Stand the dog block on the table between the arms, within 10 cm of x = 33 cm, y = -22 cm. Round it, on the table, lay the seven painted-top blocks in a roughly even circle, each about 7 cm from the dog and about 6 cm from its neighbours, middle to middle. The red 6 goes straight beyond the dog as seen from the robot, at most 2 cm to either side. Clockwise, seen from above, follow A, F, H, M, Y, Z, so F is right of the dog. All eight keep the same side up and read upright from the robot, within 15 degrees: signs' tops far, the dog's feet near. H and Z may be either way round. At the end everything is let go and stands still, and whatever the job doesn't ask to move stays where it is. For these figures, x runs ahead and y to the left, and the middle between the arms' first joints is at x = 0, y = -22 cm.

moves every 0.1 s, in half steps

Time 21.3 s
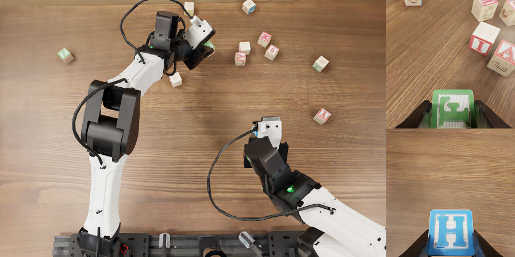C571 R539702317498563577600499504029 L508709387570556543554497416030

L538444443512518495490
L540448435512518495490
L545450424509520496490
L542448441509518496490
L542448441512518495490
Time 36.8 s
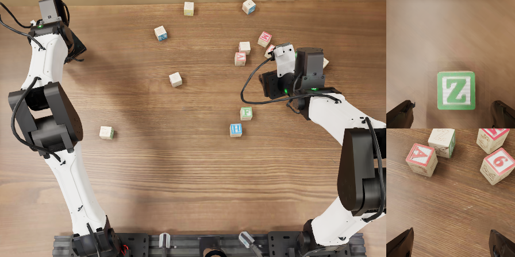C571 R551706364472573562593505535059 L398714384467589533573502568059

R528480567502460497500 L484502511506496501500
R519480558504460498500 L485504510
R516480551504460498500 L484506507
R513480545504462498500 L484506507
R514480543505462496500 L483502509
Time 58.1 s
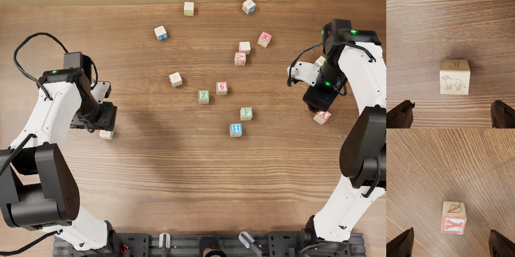C571 R581703339510599492558501582059 L433705324500600500600500492059

R535520492485520482500
R533522491484520484500
R536522491484520484500
R530522492488516486500
R525520494492512490500
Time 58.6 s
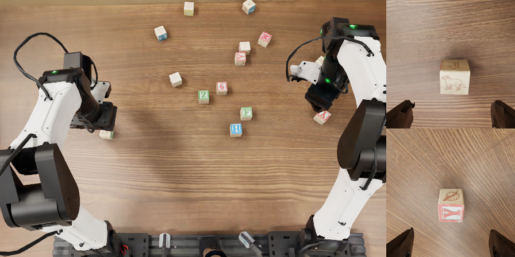C571 R585703338516597485565501576059 L433705324500600500600500492059

R519520495492508493500
R516520493494506494500
R516520493493504496500
R514522492493504496500
R511520493493504496500
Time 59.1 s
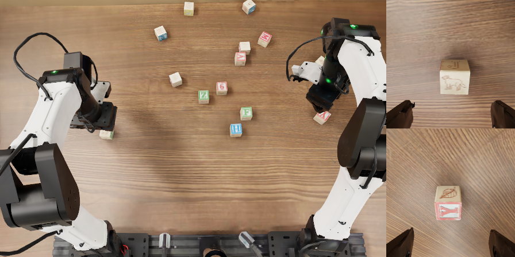C571 R586704338518597483566501575059 L433705324500600500600500492059

R507514495495502497500
R504508498
hold
hold
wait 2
R502516489
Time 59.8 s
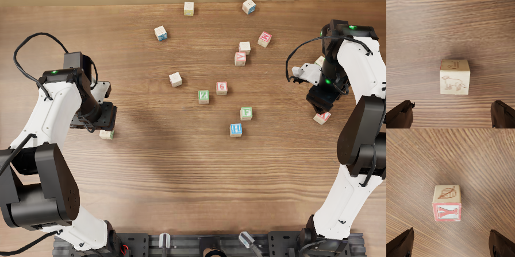C571 R587706337519596482567501574059 L433705324500600500600500492059

R504528481497500501500
R505534475
R506530478
R503526483
R503524483496496502500
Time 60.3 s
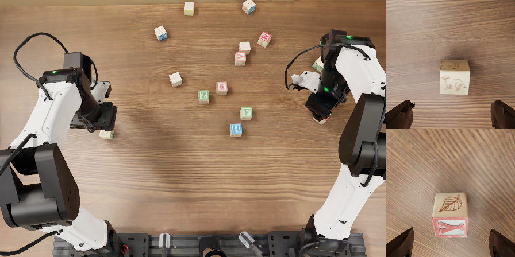C571 R588712335519596480568502573059 L433705324500600500600500492059

R504520486497494501500
R503522488499494502500
R501516487496494502500
R501514487496494502500
R502516489496494502500
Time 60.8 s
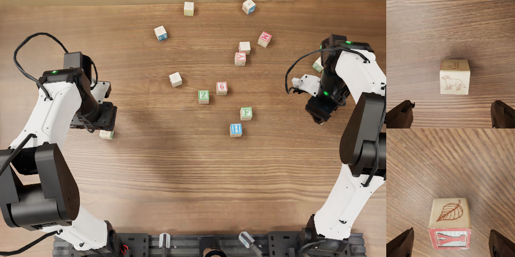C571 R589716334519596481568501573059 L433705324500600500600500492059

R500518488496494502500
R500520488496494502500
R500522488496494502500
R500522488496496502500
R500516488496496502500
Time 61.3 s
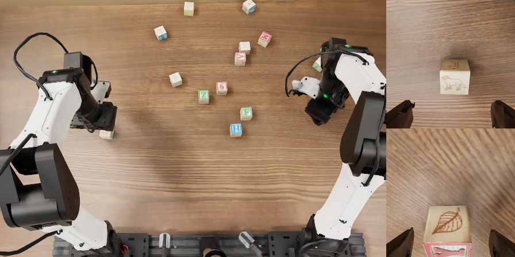C571 R590718334519596481568501573059 L433705324500600500600500492059

R498510487496496502500
R497506489496494502500
R496506491496494502500
R498504492496494502500
R498504492497494501500
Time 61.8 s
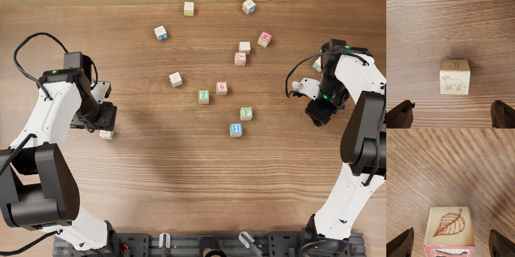C571 R590719333518596481568502574059 L433705324500600500600500492059

R497504494
R498502496
hold
hold
hold
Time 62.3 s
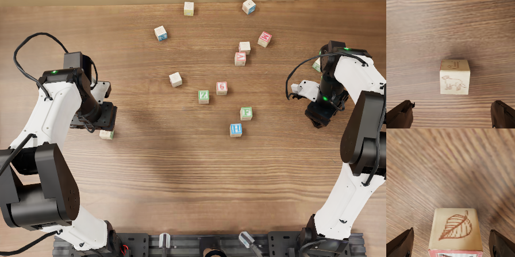C571 R590720332518596480566503575059 L433705324500600500600500492059

R499498502500500500460
R499498502500500500460
R499498502500500500463
R499498502502500501471
R499498502502500501471
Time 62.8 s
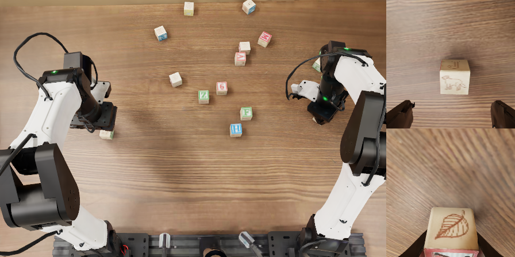C571 R590720332518596480566503575030 L433705324500600500600500492059

R499498502500500500471
R499482509
R502464517502502501490
R504448521503518499490
R502440524507534500490
R495440520508550498490
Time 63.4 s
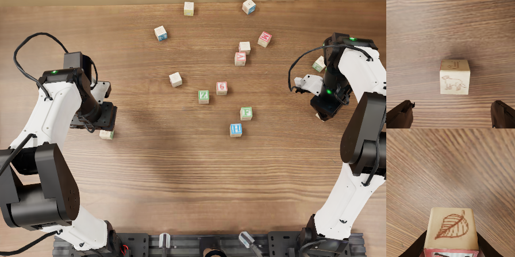C571 R590712333518596476571505570030 L433705324500600500600500492059

R488444516508558498490
R472456516507562500490
R456470516507564500490
R438484515507564500490
R422490515504564500490
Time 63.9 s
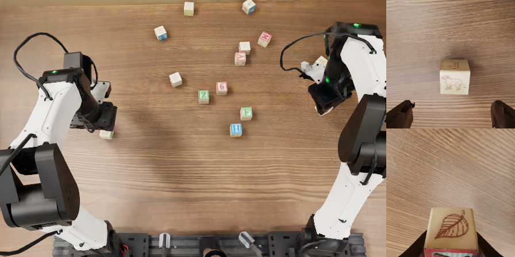C571 R584704333511596473590502543030 L433705324500600500600500492059

R409492514504562500490
R404494513504562500490
R421496512503552502490
R421496512503550502490 L503504499
R417498511503552502490 L507508500500502500500
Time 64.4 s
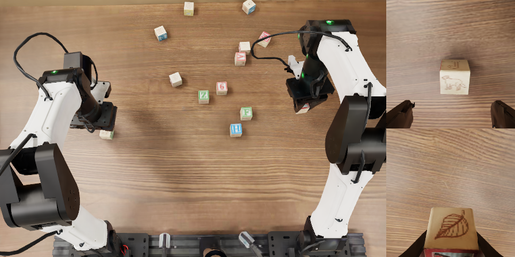C571 R568703334504596472599500516030 L433705324500600500600500492059

R424498511502546501490 L508510498
R415496510502548501490 L509514496
R413496509502552501490 L510518494497504501500
R423496508502546501490 L510518494
R418496510501548503490 L510522492
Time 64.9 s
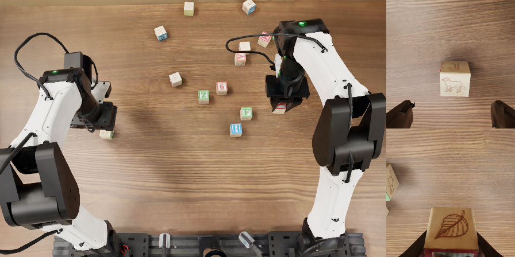C571 R553703333498596472600499492029 L433706324500600500600500492059

R412496511501550503490 L510522492
R421498512501546503490 L511522490
R414498512502548501490 L510524487496504500500
R411496513502552501490 L510526487496504500500
R420496513502546501490 L509526484494502499500
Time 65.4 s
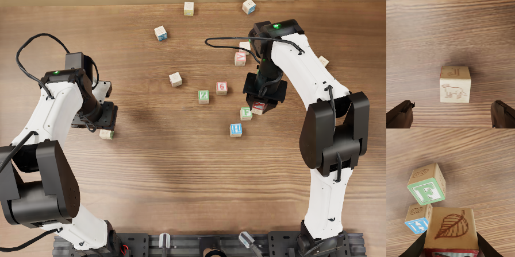C571 R539704333493596473596499471029 L434707325500600501600500491059

R417496511501548503490 L509526484494502499500
R413496514501552503490 L511524485496504500500
R424496511501546503490 L510522487
R418496510499550502490 L511522485
R415494510499556502490 L511524485496504500500
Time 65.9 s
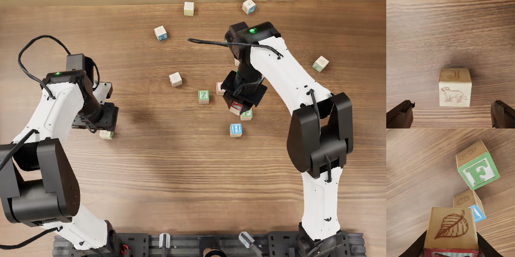C571 R523704334487596477584499446029 L434708325500600500600500491059

R411496510499560502490 L511526485494504499500
R413498507499564502490 L511528485494504499500
R422500507498566503490 L510528487496504500500
R430504508496566502490 L511526485496504500500
R442508503495566501490 L509526484496504500500
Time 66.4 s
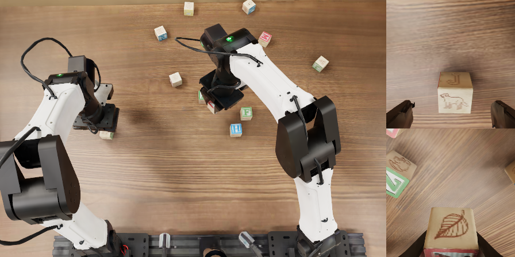C571 R508704336479597486562502421029 L434711325500600500600500491059

R450514498493566500490 L509526484496504500500
R460522493491566499490 L509526484496504500500
R467524490489566498490 L509526484494504499500
R476520490491566499490 L509526484494504499500
R482516492493564500490 L509526484496504500500
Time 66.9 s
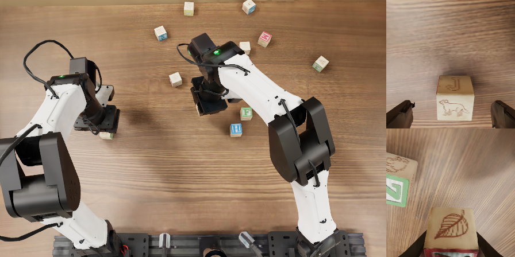C571 R500711336476597493530500404029 L434713325500600500600500491059

R491512492496552500490 L508526486
R493504496497542501490 L507526483
R494498499501528503490 L507526483496504500500
R496498500502518501490 L507526483494502499500
R496496500502510501490 L505524484494502499500
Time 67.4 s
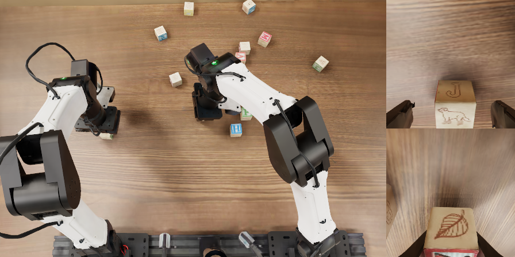C571 R500717335475597494511497401029 L434715325500600499600500491059

R495496501503506502490 L506524485
R496500500504506500490 L508520486
R497504498 L506520485
R498504499 L507522483
R498506499 L507524483
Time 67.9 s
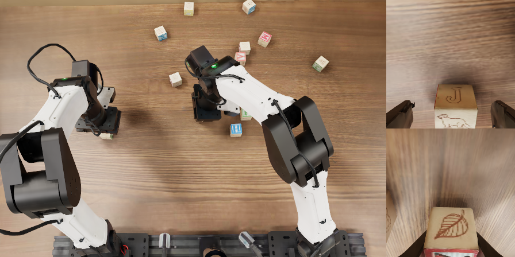C571 R499719336474597496510498401029 L434716325500600500600500491059

R499504497 L507522483
L507518483
L507516483
R498496499 L507516483
R498496499 L507516483
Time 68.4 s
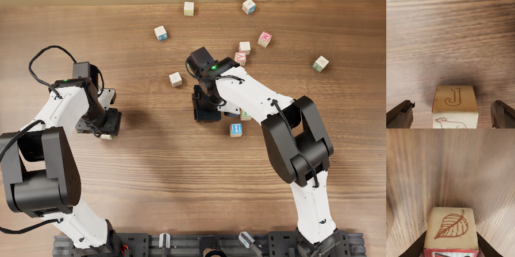C571 R499720336474597496509498400029 L434718324500600498600500491059

R498496499 L507512488
R498496499 L505506496
R498496499 L504502498
R498494499 L501502498
R498494499
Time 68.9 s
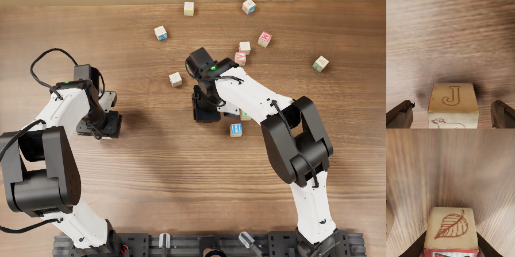C571 R499720336475597497508498400029 L434719323500600497600500491059

R498496499
R500496500
R500496500
R500496500
R499496502
R499496502
R499496502
R499496502
R499496502
R499496502
R499496502
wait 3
R499498502500500500521 L500500500500500500460
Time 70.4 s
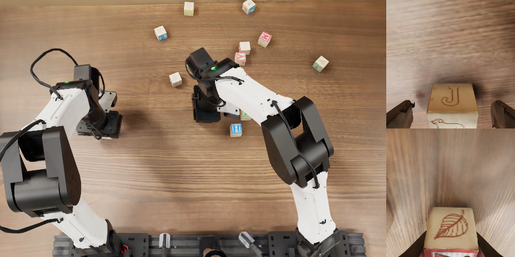C571 R499720335475597497508499400031 L434719323500600497600500490049

R499498502500500500521 L500500500500500500460
R498498503500500500518 L500500500500500500461
R498498503 L500500500500500500470
R498498503 L500500500500500500470
R498498503 L500500500500500500470
R497480505505500503500 L500484507
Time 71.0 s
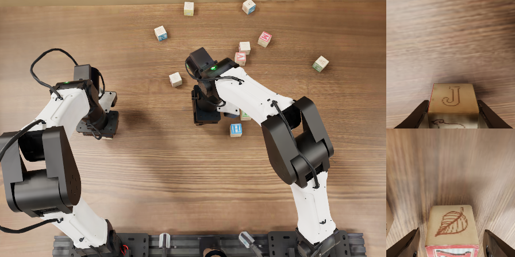C571 R499719335475597497508499400050 L434719323500600497600500490030

R496464507506500506500 L499466513
R495440509511500509500 L498442520
R495426509513500510500 L499420530506498501490
R508426510511500504500 L516418532511496502490
R522432506 L534418534512496503490
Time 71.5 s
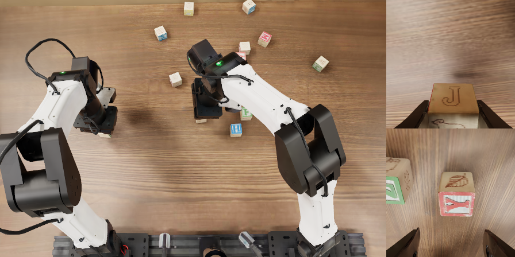C571 R499709336472596502508505400050 L434713322501600492600499490030

R545452506502498497500 L559430534514494504490
R569468505503498495500 L573438538515490502490
R585482508503500495500 L579450535513488501490
R593494499501498494500 L580458533511486502490
R599508486496496491500 L580466533511486502490
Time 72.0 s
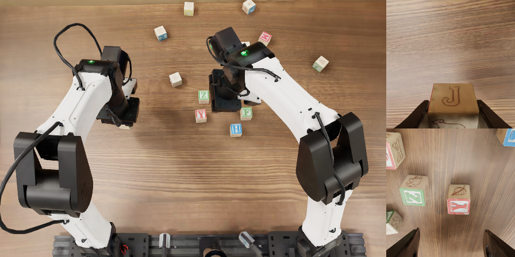C571 R511699337472596505506507400050 L451705327500600496599500489030

R598516483494496490500 L583474532509486501490
R598518483496496491500 L583482528504486500490
R599516482496494491500 L584484526502486501490
R573516482496494491500 L559482523504488500490
R572516484498494492500 L560482524505488499490
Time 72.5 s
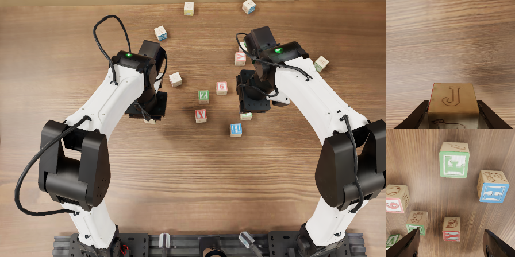C571 R528698336475597504506506400050 L468705330499600496600500490030

R580516482496494491500 L569480524504488500490
R597516480496496491500 L582482530504488500490
R574516485495496493500 L564484521504490500490
R571516481495494493500 L560484521504488500490
R577518480495494493500 L568482522504488500490
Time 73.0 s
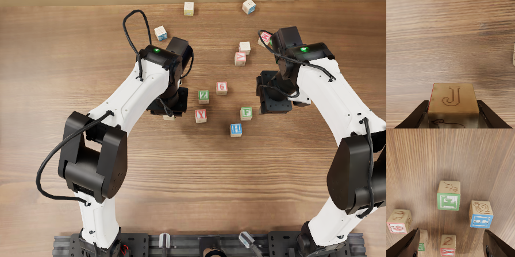C571 R542698335478597504507506400050 L481704333499600497600501493030

R595516477493496491500 L581482529505488499490
R574514481495496493500 L563484519504490500490
R569516480495494493500 L562484520504490500490
R576516477495494493500 L570482523504490500490
R581516476493496491500 L573484526505490499490
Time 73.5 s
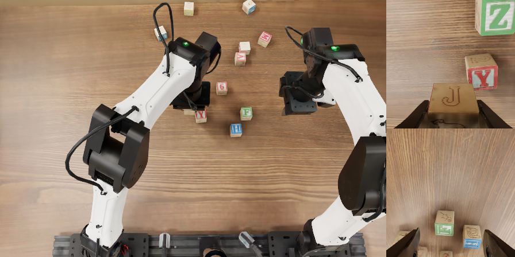C571 R557697334480598505506506400050 L496704336499600497600501494030

R588516477493494491500 L580488521504490500490
R588516477493494491500 L580488521504490500490
R585514478494494490500 L579494523505488499490
R578514481494494490500 L572498519505488499490
R567512484494492490500 L558504516504488500490
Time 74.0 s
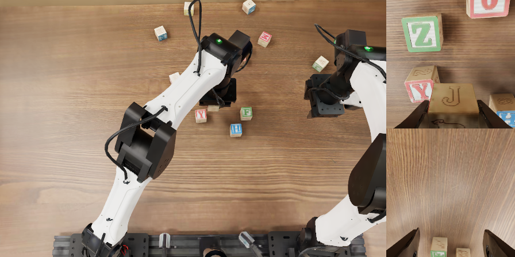C571 R573698332484599503506504400050 L512706339499600497600501496030

R562510485494494490500 L549508515503488499490
R556510491494494490500 L536514514503490499490
R552508494494496490500 L526516511504490500490
R548510498495496488500 L517516507504492500490
R544514496494496490500 L512514507505492499490
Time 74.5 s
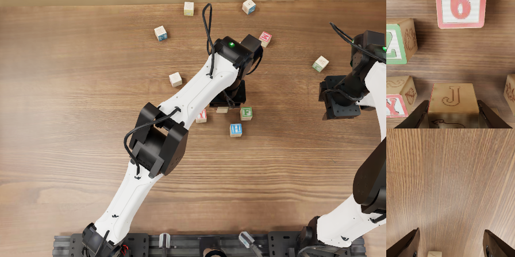C571 R582697330490599503507503400050 L517711340499600497600501500030

R540514495494496490500 L510516506504494498490
R542514495494498490500 L501524498
R540516495492498490500 L499522497
R537516496493498491500 L499520497
R532518498492498493500 L499516497
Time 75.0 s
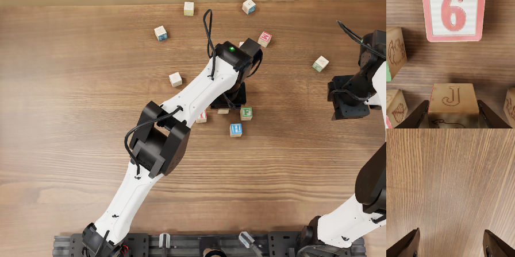C571 R587696330494600503508503400050 L518715340499600498600501500030

R531520495492498493500 L501514498
R530520497492500493500 L499516497
R531520495492500493500 L499516497
R525520496491500495500 L498510499
R520520498491500495500 L500504500
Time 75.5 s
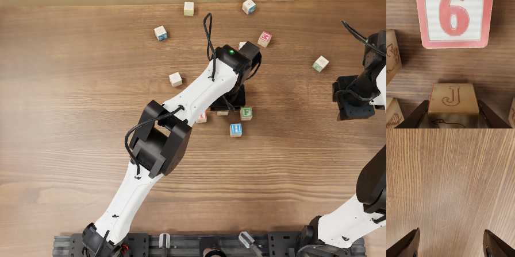C571 R590695330497600503508503400050 L518718340499600498600501500030

R517522498492498498500 L500502500
R514524496492498498500
R514524496491500499500
R512524495491500499500
R511518497494500499500
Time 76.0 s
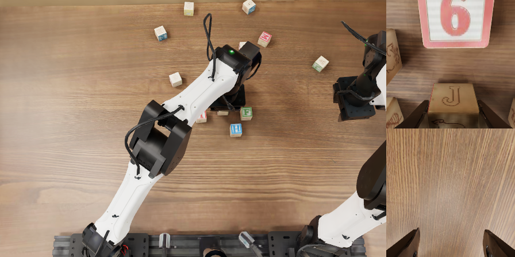C571 R592698329498600500508500400050 L518718340499600498600501501030

R505508499
hold
hold
hold
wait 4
R500500500500500500495 L500500500502500501523
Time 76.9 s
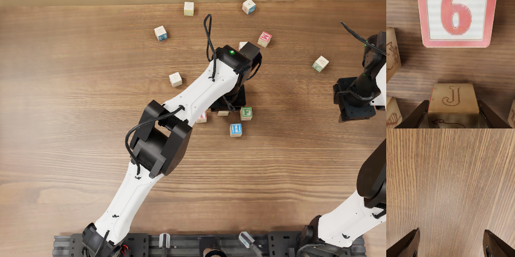C571 R592698329498600499509499400049 L518718340499600498600501502031

R500500500500500500495 L500500500502500501523
L500500500500500500519
hold
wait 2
R489502515501492494500 L499482502503500499500
R480502530502484489500 L500462504505500499500
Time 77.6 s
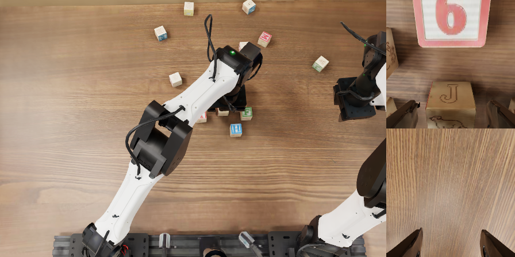C571 R592698330500600498510498400045 L518718340500600498600500502052

R465504551502480485500 L501442505507500495500
R452504567504476481500 L504420509512500491500
R461504554504482486500 L506414513515500490500
R463504555504486486500 L498404511515500490500
R462502561504490486500 L488404509512500491500
